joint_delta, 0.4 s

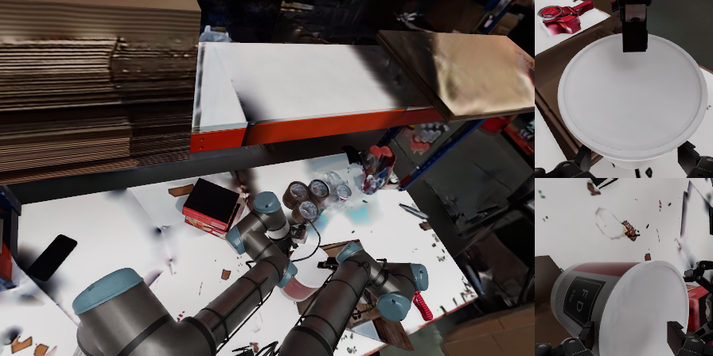R joints -154 -89 -110 -86 127 -24, 201 -533 241, 45 45 -77, 55 55 63, 76. L joints 25 -64 88 -127 -122 -115, 282 -454 205, -40 -40 -82, -71 70 0, 88. Camera 46 17 1204, 46 -40 -79, -36 -90 25

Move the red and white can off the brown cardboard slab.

R567585413550519581499 L542447566510486550500
